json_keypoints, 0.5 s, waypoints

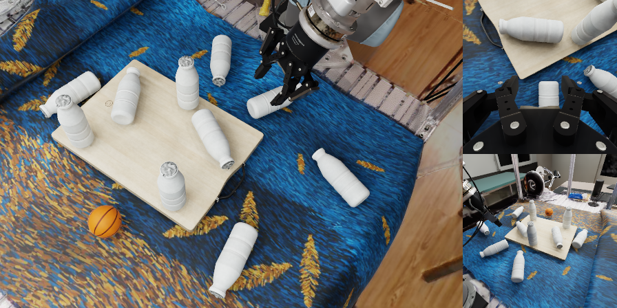R 316 84 147, 32 -28 -90, -40 -91 14, 63. Camera 783 312 765, -42 -27 -87, -62 79 6
{"arm": {"points": [277.5, 117.7, 255.6, 332.6, 121.3, 141.3, 299.8, 46.2, 153.1]}}

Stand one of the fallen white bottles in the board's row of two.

{"arm": {"points": [176.5, 134.2, 191.5, 238.6, 131.5, 80.8, 205.1, 56.9, 95.0]}}
